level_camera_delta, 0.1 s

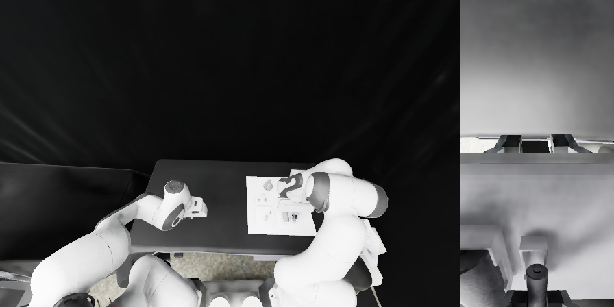R 381 1046 432, 0 78 -62, 100 -1 -2, 13. L -199 888 364, 0 100 0, 100 0 2, 21. Camera 1089, 1 75 66, 100 -1 0

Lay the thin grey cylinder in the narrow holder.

R498508505500501500487 L500500500500500500501
